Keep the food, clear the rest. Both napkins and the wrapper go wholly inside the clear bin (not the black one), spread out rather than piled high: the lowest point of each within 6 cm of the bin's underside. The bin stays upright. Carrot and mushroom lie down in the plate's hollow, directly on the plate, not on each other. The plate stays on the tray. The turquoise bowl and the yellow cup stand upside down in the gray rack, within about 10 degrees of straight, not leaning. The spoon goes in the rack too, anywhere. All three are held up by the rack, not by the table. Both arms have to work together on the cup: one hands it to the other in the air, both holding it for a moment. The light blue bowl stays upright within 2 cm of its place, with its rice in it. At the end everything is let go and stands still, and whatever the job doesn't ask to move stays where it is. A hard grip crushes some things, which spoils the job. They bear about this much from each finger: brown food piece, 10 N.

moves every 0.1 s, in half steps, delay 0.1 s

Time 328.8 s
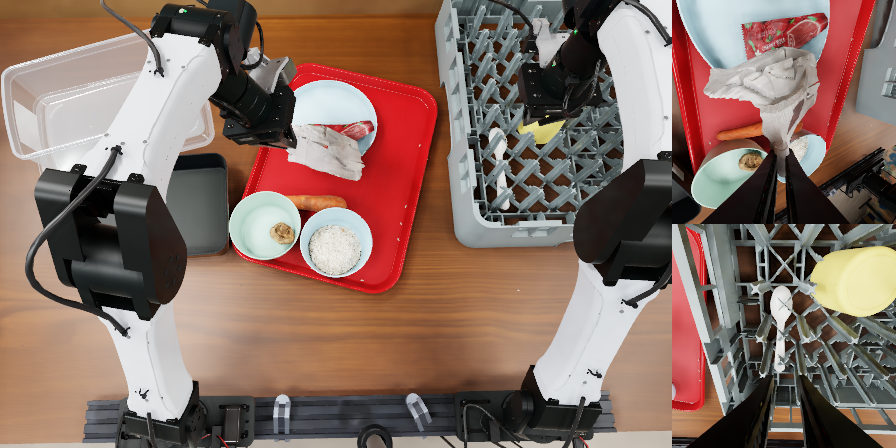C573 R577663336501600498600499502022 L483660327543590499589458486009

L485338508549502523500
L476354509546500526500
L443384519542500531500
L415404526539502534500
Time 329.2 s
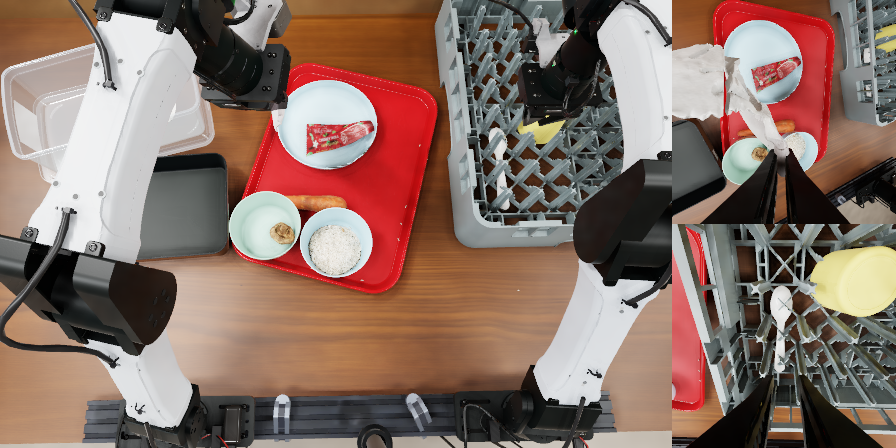C573 R577663336501600498600499502022 L480633329534591522593472475009

L400440528531502534500
L392468532523500531500
L394492528516500528500
L426494520512502521500
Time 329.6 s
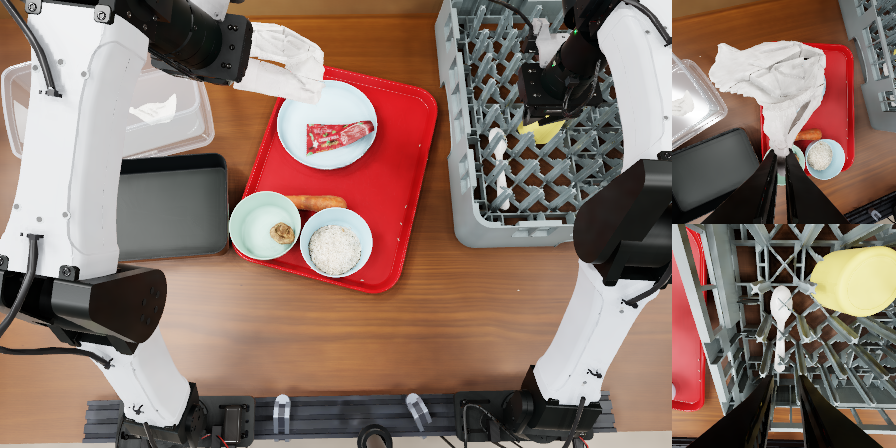C573 R577663336501600498600499502022 L466626333522591535595488472009

L430496521512504521500
L425496523512504521500
L410498525511502523500
L428498520509502518500
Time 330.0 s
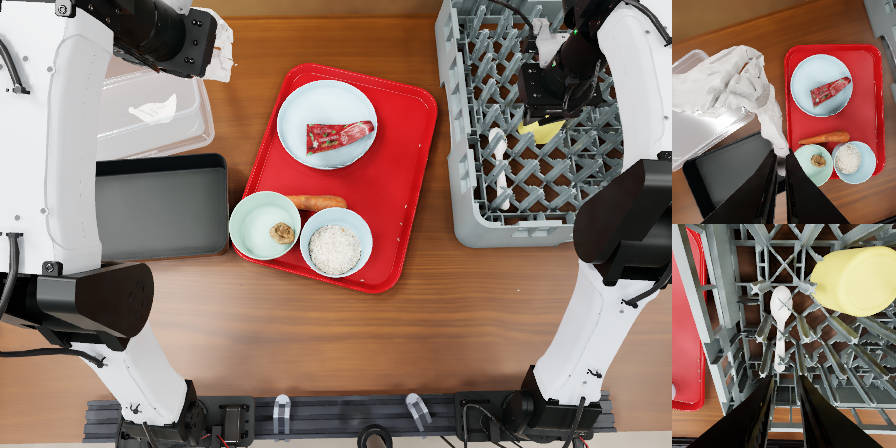C573 R577663336501600498600499502022 L454625336514591539595498470009

L429500523511502518500
L426500526510504520500
L411504527509502522500
L428508520506502519500
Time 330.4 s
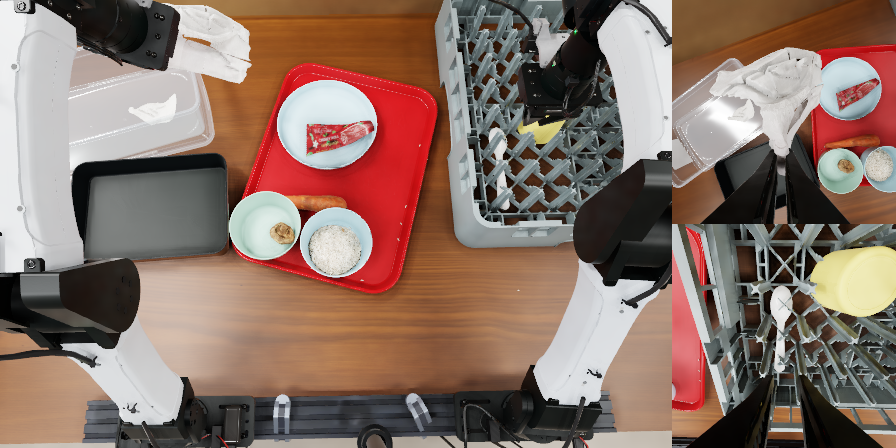C573 R577663336501600498600499502022 L443624339507589545595508470009

L429510525506502519500
L424514525504502518500
L411518527506502521500
L427520524503500518500
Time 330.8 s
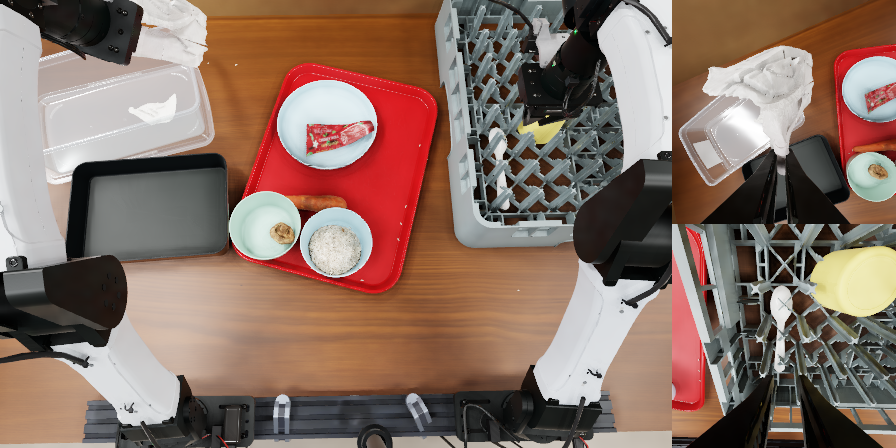C573 R577663336501600498600499502022 L431622343500586551594518470009

L429526523501502517500
L425530528499502516500
L410532531502502520500
L428530526499500516500
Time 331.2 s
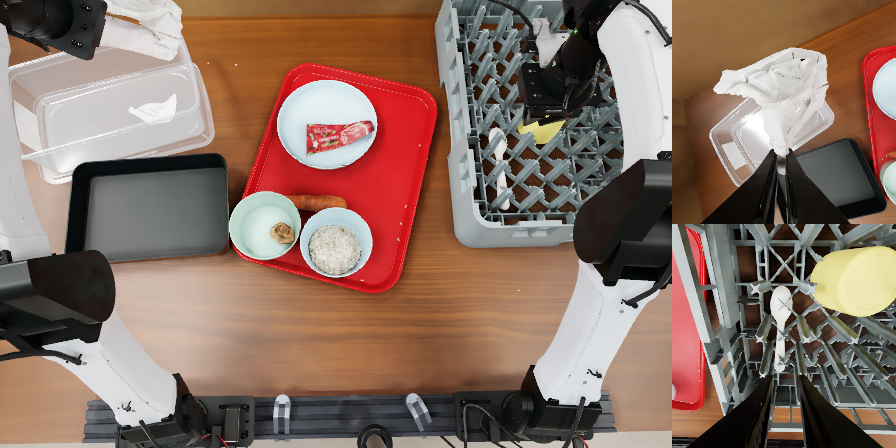C573 R577663336501600498600499502022 L419622346493583555592527471009

L429528523499502516500
L425528528501502517500
L409526533504500518500
L427526524501500515500
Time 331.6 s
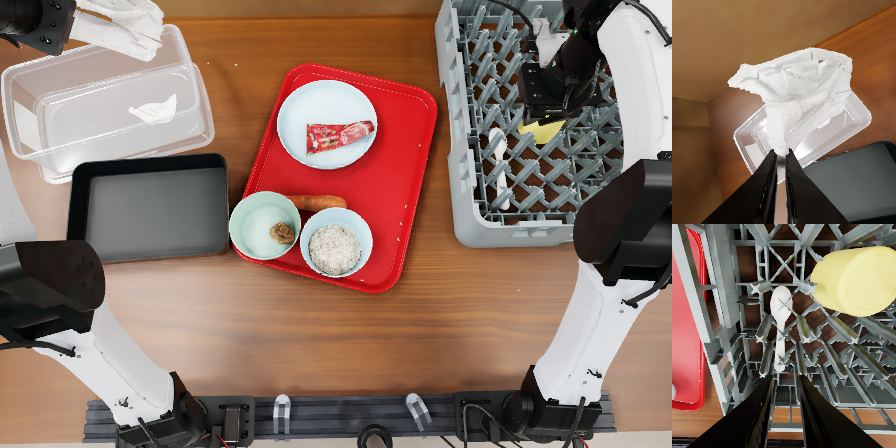C573 R577663336501600498600499502022 L408623349486580559589536472009

L432536521497502514500
L430546525497502514500
L421554528497502516500
L434582520491502509500
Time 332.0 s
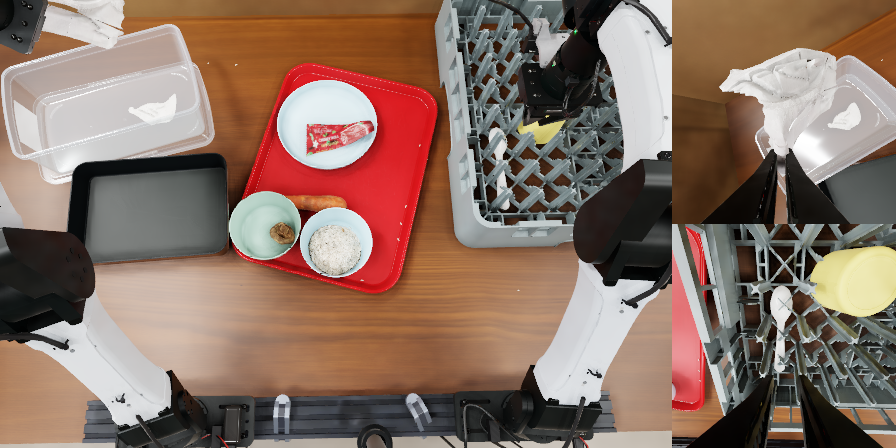C573 R577663336501600498600499502022 L397624353480576562586544473009

L451606513484502503500
L465628509478502497500
L475610506480500496500
L475612506481500494500
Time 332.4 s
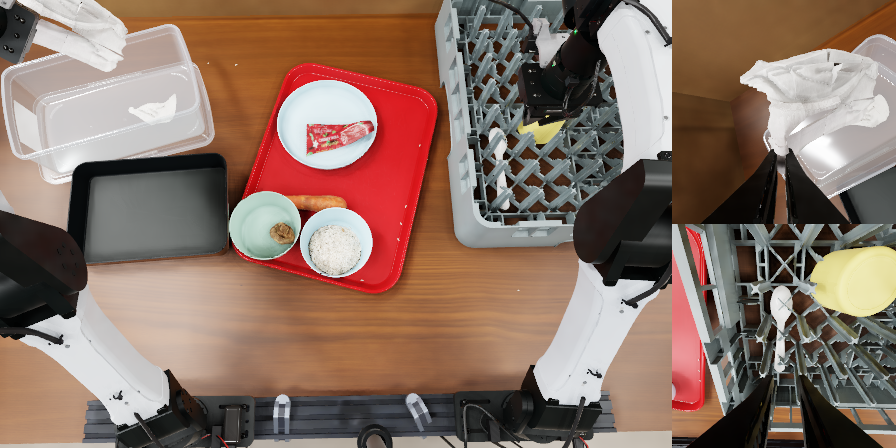C573 R577663336501600498600499502022 L390635355479579558584545470009

L473612506484500492500
L471624505482498492500
L478612501482498490500
L480614502482500490500
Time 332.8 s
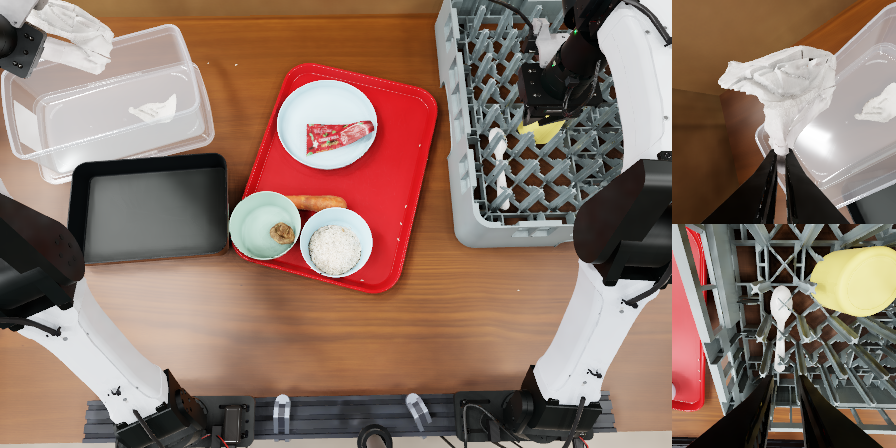C573 R577663336501600498600499502022 L386646355479582554585542468009

L479614506484500490500
L475624504482500490500
L483614501482500490500
L485614499482502490500
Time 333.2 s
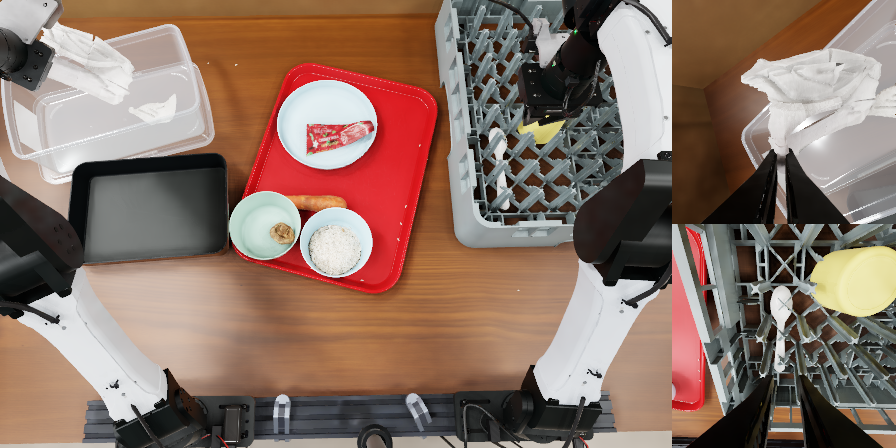C573 R577663336501600498600499502022 L383658356481585549586539466009

L484610503487502489500
L480620504487502489500
L483604501489500490500
L492604497490500492500
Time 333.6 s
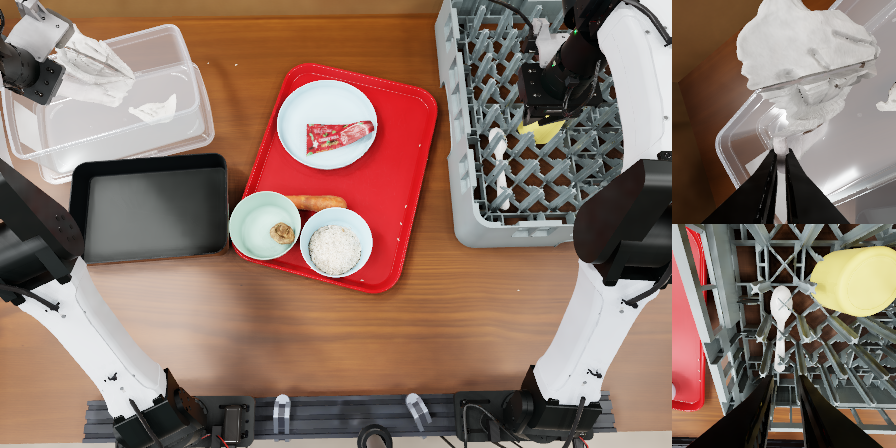C573 R577663336501600498600500502022 L380671357483588544587535464009

L498602499494500494500
L504590493492500493500
L509580486489500490500
L506562487491500491532
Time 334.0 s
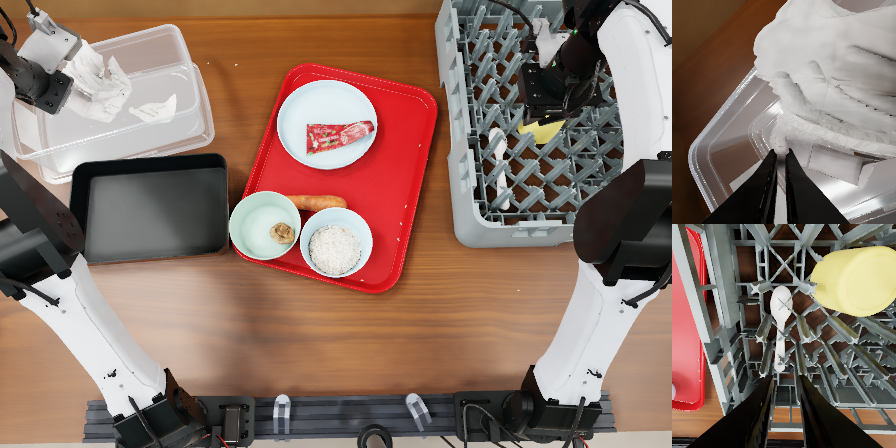C573 R577663336501600498600500502022 L379677358483588544586535464009

L506550489494500494532
L506550489494500494517
L506550487492500493500
L505536491494500494500
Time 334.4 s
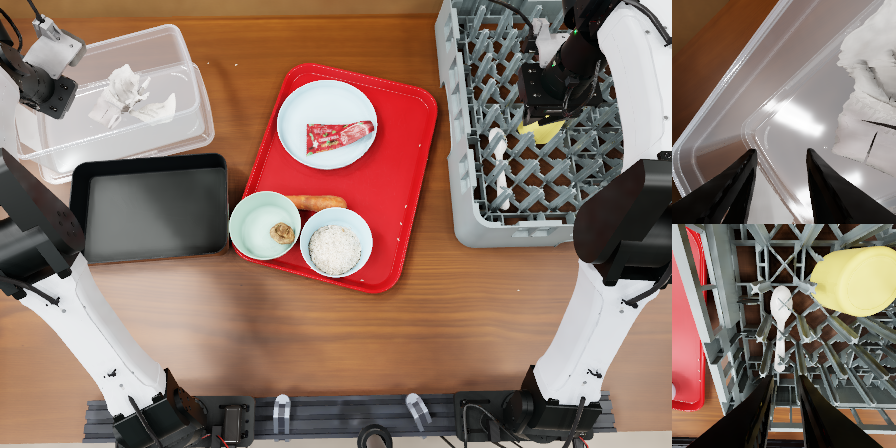C573 R577663336501600498600500502022 L379680357483589543587534463040

L502526494496500494500
L496476505
L492428516
L486378529515500507500
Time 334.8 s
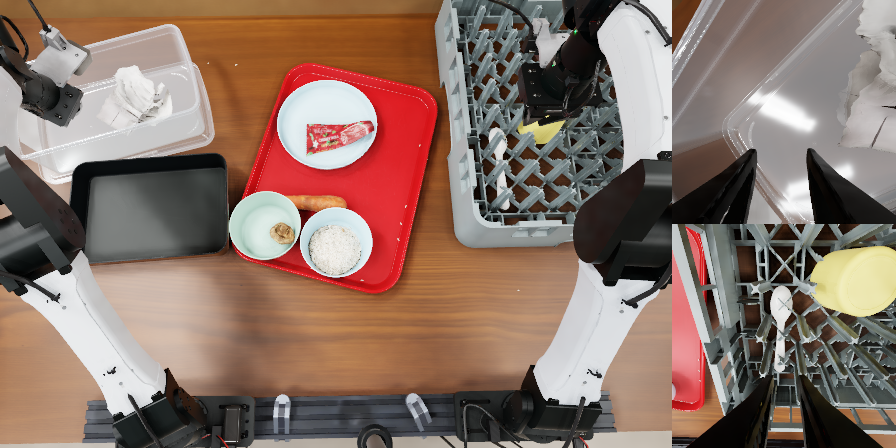C573 R577663336501600498600500502022 L380682355488593536588526461040

L485352531529500514500
L495388515521500511500
L496404511518500510500
L497410509518500510500
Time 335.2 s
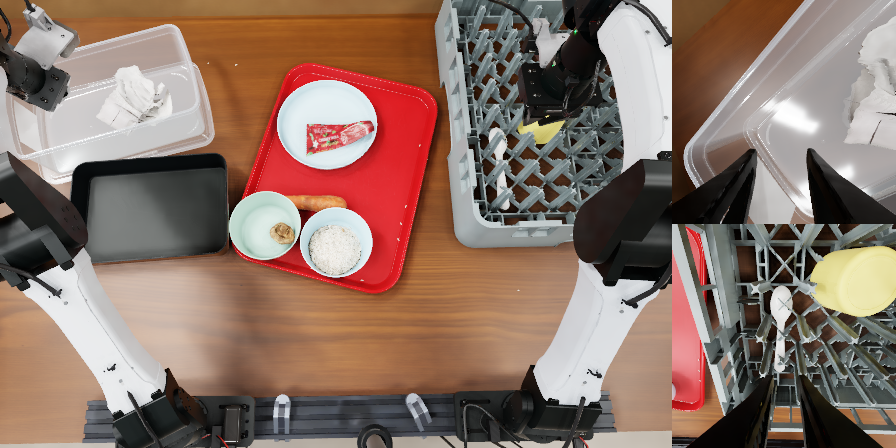C573 R577663336501600498600500502022 L379675358486590541588530462040

L497414509516500510500
L497416509516500510500
L497418508516500510500
L497426508515500507500
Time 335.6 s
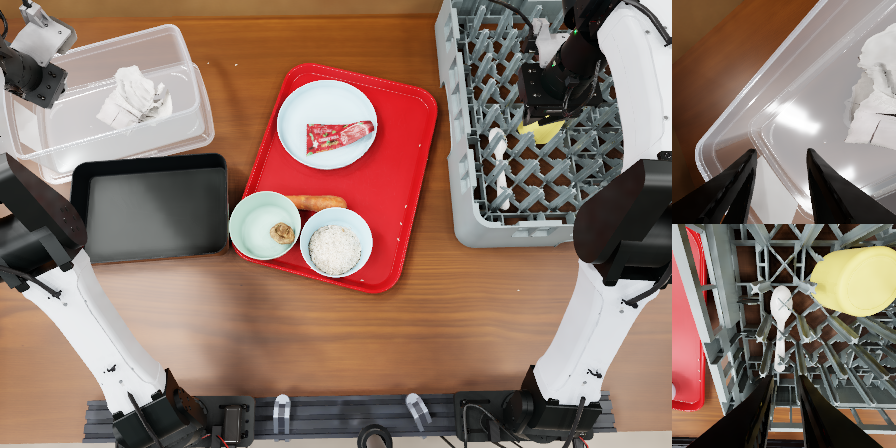C573 R577663336501600498600500502022 L379671358485589543587533463040

L498448506511500506500
L498480506
L501504504
L501512503
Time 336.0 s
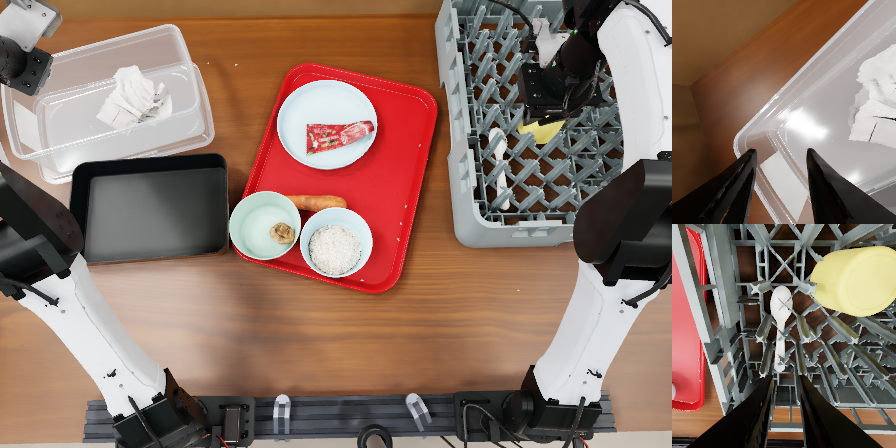C573 R577663336501600498600500502022 L378663359483586548586537465040

L499512502
L499512502
L500512500
L500512500
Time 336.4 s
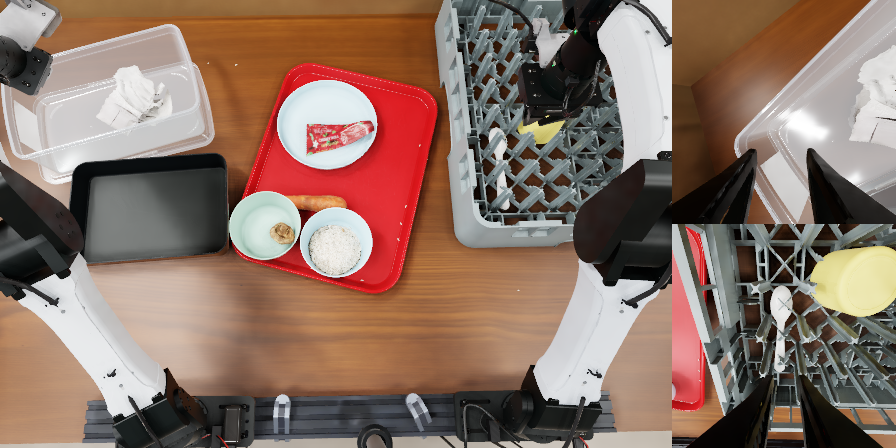C573 R577663336501600498600500502022 L378662359482586548586537465040

L500512500
L500512500
L500510500
L500510500
L530510497496506499517
L561508495494512498517
L584506488491518495508
L577482492496516499500
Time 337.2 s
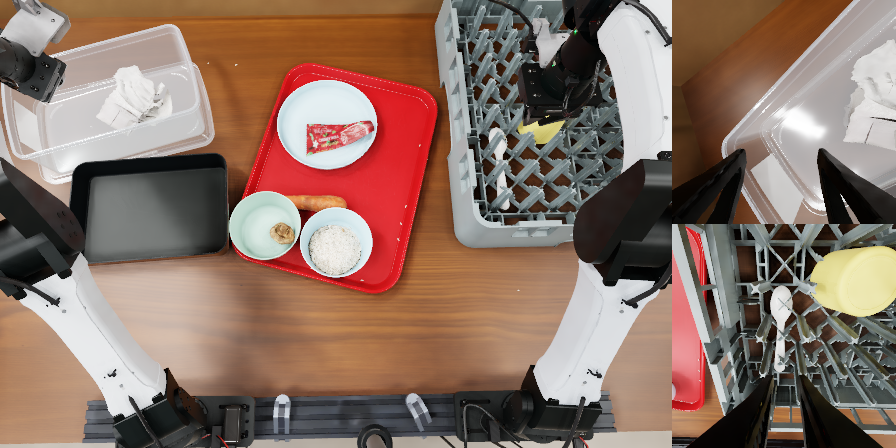C573 R577663336501600498600500502022 L384669358486589544586533461057

L577456492502518501500
L578452488503518499500
L589460486501520498500
L575468489501518498500
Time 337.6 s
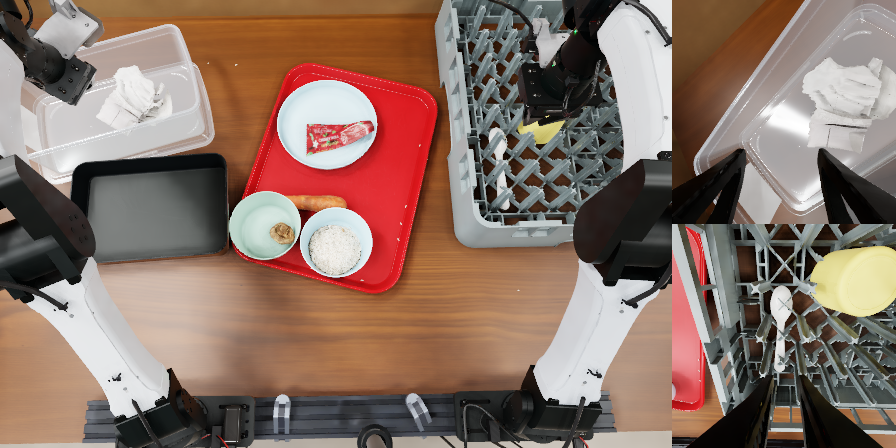C573 R577663336501600498600500502022 L395666358490589544582532453057

L578474488499518497500
L581474485499518497500
L592474482497520497500
L575472483499518497500
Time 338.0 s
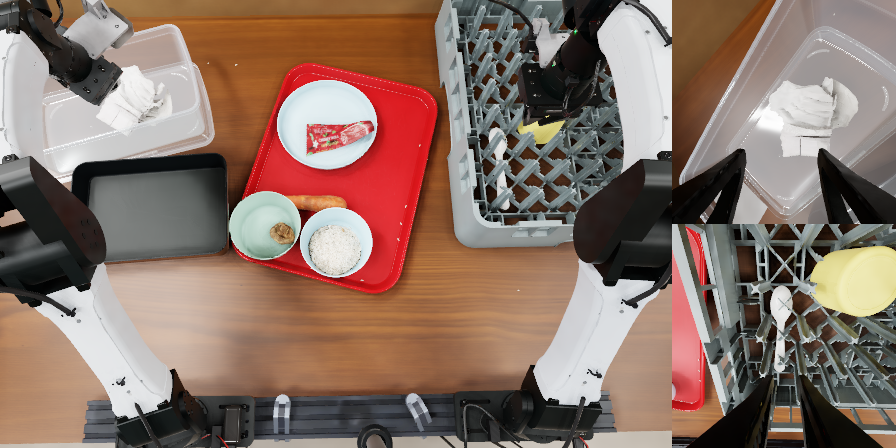C573 R577663336501600498600500502022 L407665358495590543578531445057

L577472484499518496500
L581476479497518495500
L590476475495520496500
L577476479497518497500
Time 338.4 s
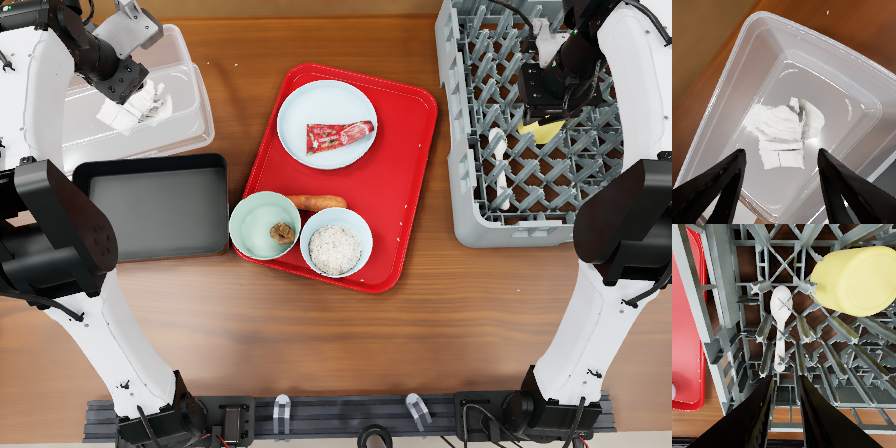C573 R577663336501600498600500502022 L419664357500591541573528438057

L578478482499518496500
L579482478497518495500
L586484476495520496500
L575482479497518497500
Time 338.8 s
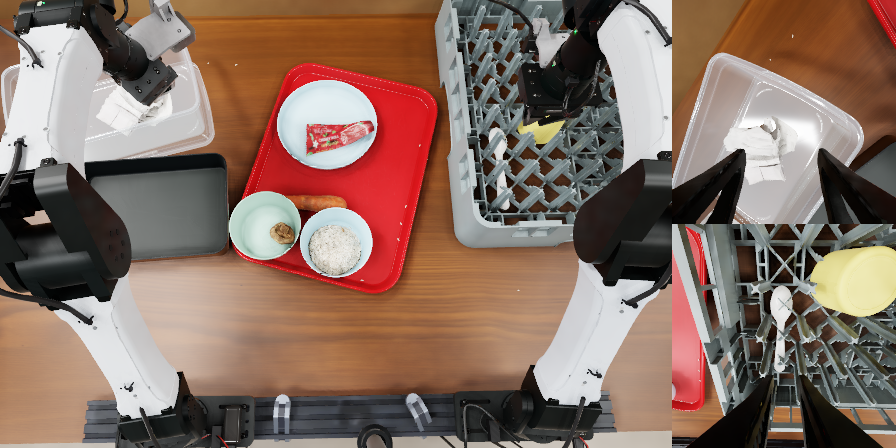C573 R577663336501600498600500502022 L431664356505592539567526431057

L577486479497518495500
L577490477497518495500
L587494474496520494500
L571492475497518497500
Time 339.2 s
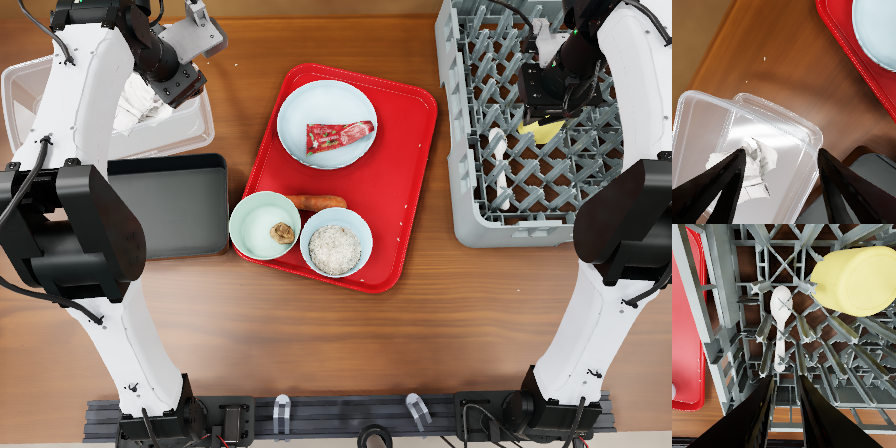C573 R577663336501600498600500502022 L443666356510593536561524424057

L573496478497518495500
L573502476495518496500
L584508475495520496500
L568506479496516494500
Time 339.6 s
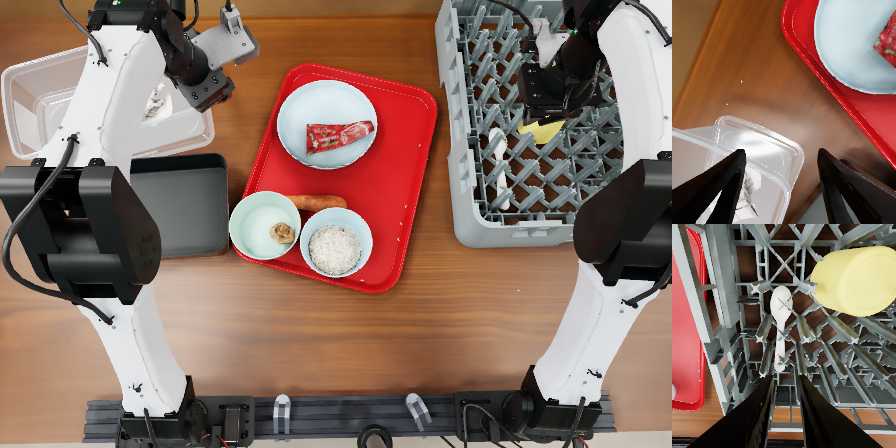C573 R577663336501600498600500502022 L454667355514593534554522418057

L569516477494518494500
L572522480493518496500
L580532480491520495500
L570534481491518497500
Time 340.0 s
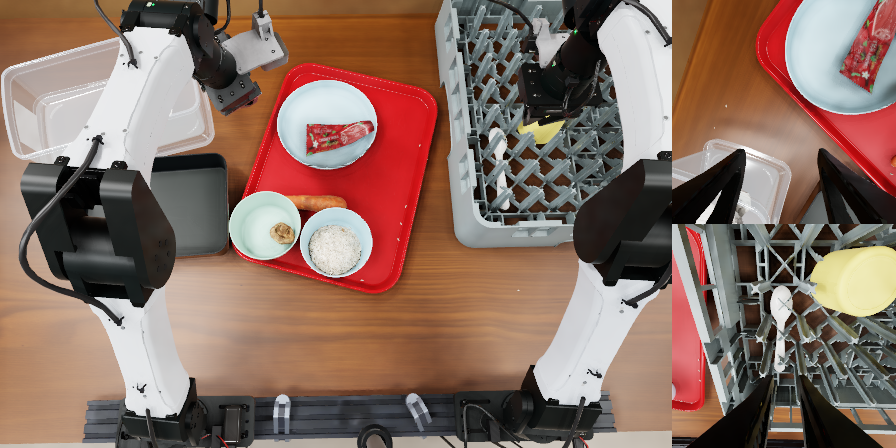C573 R576663336501600498600500502022 L465667353518593532547521414057

L570542481491518497500
L570546486491518497500
L581548485489520496500
L566542484491516497500
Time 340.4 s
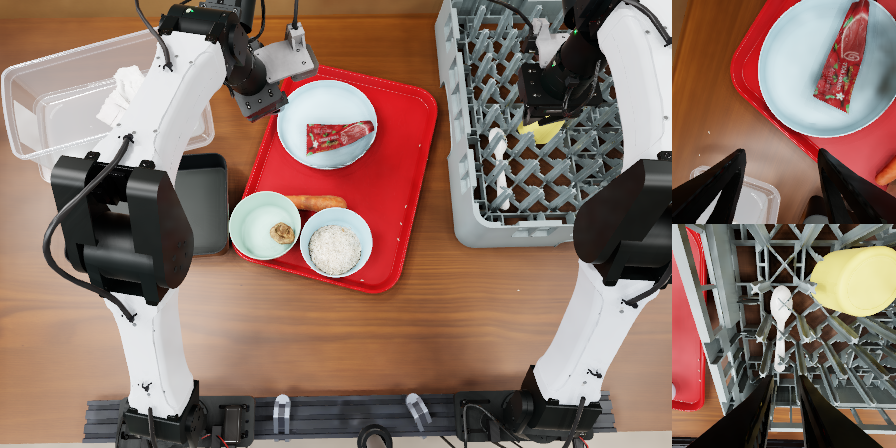C573 R576663336501600498600500502022 L477673351522594527539517409057

L570534487491518495500
L571528490493518496500
L579534491493520496500
L566534484491518495500
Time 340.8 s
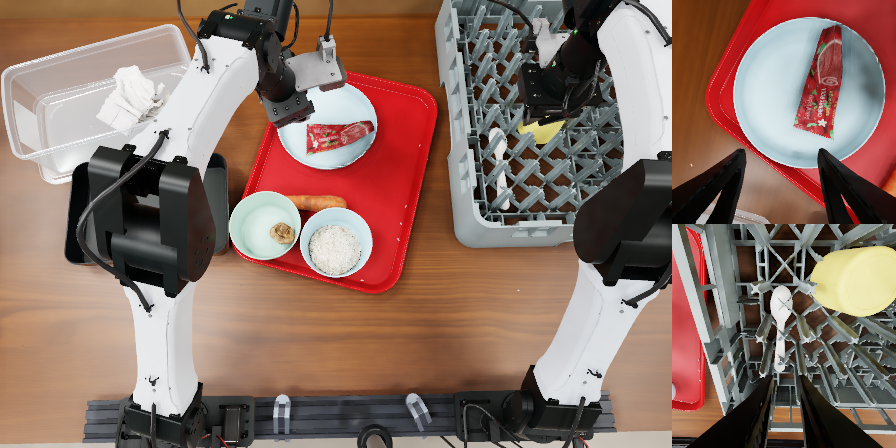C573 R576663336501600498600500502022 L487677351525594523531515406057

L558530484491516497500
L549524487492512497500
L543520491495512496500
L542522487492512497500
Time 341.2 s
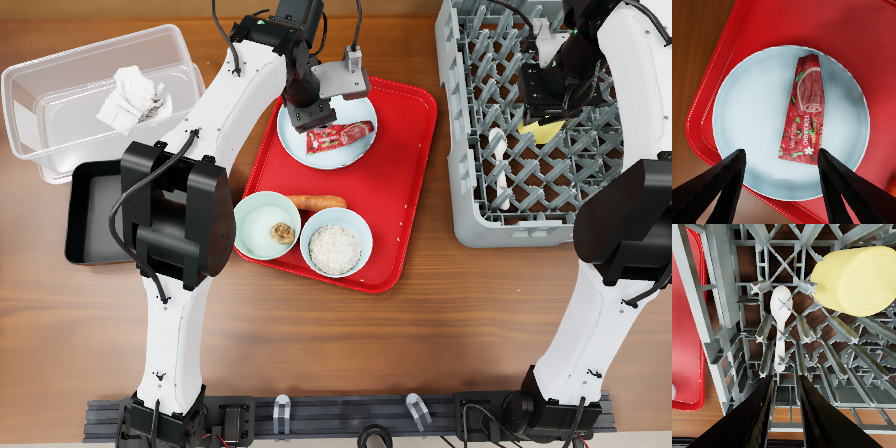C573 R576663336501600498600500502022 L495680350528594520525513404057

L538520487492510497500
L531520489492508497500
L527518488494508498500
L525516489494508498500
